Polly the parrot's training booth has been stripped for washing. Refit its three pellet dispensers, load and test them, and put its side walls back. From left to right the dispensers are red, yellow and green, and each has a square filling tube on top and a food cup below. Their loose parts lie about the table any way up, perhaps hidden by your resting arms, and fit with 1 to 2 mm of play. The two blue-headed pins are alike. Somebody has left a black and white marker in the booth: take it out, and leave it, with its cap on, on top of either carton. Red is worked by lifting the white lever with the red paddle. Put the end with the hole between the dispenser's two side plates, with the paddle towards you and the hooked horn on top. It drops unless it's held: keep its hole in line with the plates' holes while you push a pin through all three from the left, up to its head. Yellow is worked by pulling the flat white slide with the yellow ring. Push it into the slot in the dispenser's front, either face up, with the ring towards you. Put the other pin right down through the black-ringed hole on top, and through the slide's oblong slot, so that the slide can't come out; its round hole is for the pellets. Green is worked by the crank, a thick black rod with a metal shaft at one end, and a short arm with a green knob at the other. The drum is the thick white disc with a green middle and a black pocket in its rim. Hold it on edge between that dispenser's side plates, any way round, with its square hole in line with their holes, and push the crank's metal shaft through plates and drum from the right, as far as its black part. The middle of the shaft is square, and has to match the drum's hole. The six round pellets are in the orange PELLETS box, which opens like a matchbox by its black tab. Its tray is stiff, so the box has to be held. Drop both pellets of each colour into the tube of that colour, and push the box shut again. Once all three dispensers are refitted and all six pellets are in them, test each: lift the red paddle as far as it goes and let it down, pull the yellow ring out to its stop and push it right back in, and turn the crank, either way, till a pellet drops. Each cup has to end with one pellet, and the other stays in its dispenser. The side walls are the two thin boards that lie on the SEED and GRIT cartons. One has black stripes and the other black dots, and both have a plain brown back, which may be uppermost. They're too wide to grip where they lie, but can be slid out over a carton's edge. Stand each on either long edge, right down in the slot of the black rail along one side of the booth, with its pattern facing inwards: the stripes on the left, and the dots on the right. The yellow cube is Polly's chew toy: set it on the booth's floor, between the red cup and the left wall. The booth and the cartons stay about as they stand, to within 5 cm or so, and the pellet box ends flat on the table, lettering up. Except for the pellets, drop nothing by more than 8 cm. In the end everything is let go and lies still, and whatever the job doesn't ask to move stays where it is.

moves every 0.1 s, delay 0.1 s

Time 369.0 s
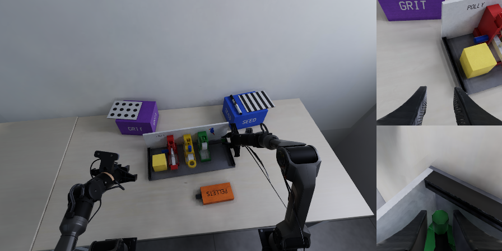C552 R538711385442567546507561421026 L432671333510572569599501484029

R493502500 L501494504
R494501499 L501494504
R495500499 L501494504
R495500498 L501494504
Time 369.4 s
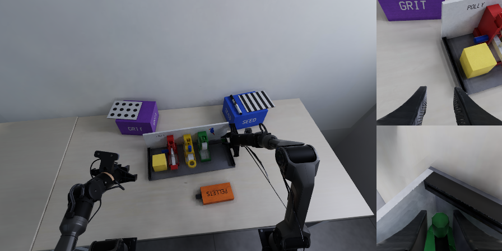C552 R538712385442567546507561421026 L432671333510571569599501484029

R495500498 L500495503
R495500498 L500496502
R495500498 L501496502
R495500498 L502497502
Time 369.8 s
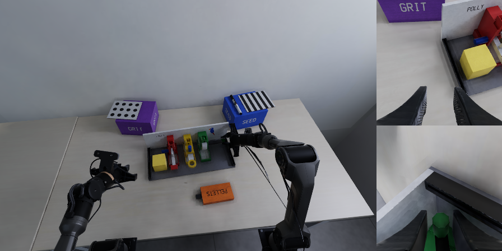C552 R538712385442567546507561421026 L432670333510571569599501484029

R497500498 L501496502
R498500499 L501496502
L501497502
L501497502
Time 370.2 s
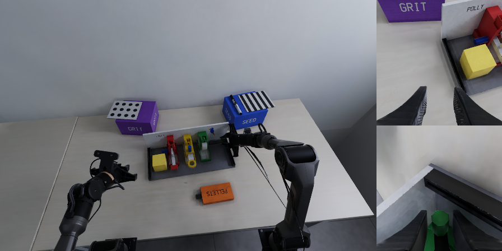C552 R537712385441567546508561421026 L432670333510571569599501484029

L501496502
L501496502
L501496502
R500500499500500500495 L500496502
R500500499500500500495 L500497502
R500500499500500500490 L501497502
R500500499500500501490 L501498502
R500500499500500501491 L501498502
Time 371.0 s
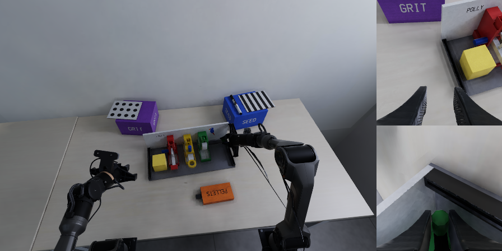C552 R537712385441567546509562422016 L432670333510571570599501484029

R500500499500500501492 L501498502
R500501499499500501495 L501498502
R500501499499500501495 L501498502
R500501499499500501505 L500498502
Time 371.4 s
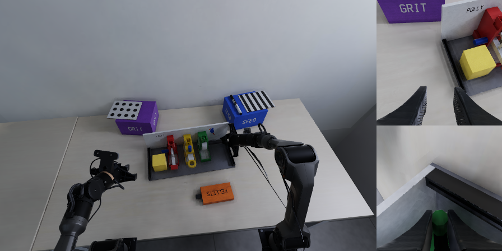C552 R537711385441566546509562422016 L432670333510571570599501484029

L500498502
L500498502
L501498502
L501498502
L501498502
L501498502
L501498502
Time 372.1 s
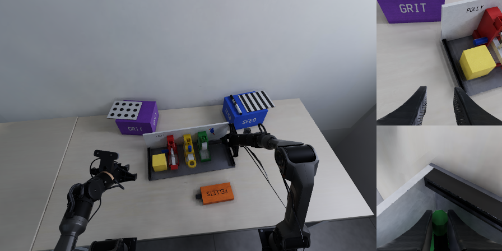C552 R537712385441566546508562422016 L432670333510571570599501484029

L501499501
L500499501
hold
hold
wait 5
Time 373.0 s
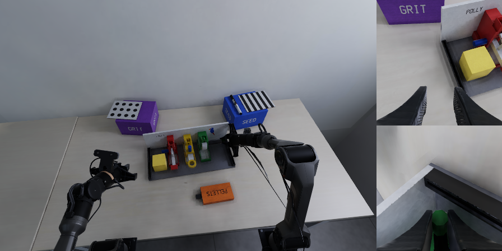C552 R537712385441566546508562422016 L433669333511570570599501484029

hold
R499496502
R498492504
R498489505
R499486506
R499483505
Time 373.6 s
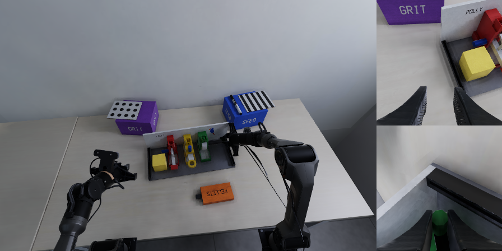C552 R537711386441567545509560421016 L433669333511570570599501484029

R499481504
R499478502
R499477500
R499478497
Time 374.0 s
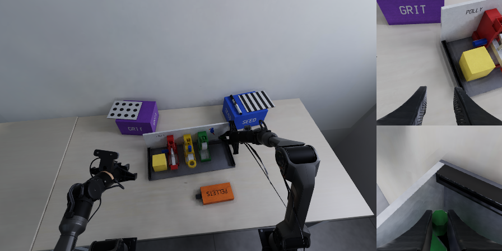C552 R537707387441567545507560420016 L433669333511570570599501484029

R499481494
R499483491
R500487489
R500490487
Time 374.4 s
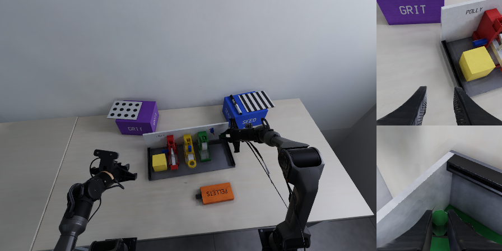C552 R537702385441566546508561421016 L433669333511570570599501484029

R500492485
R500494484
R500497483
R500500484
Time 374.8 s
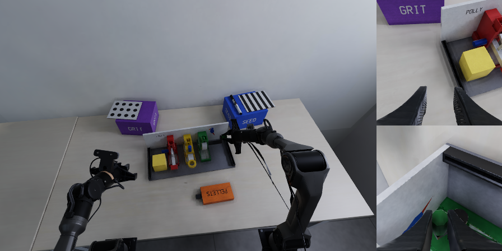C552 R538700382441566546508561421016 L433669333511570570599501484029

R500503484
R500505485
R500507485
R499510487
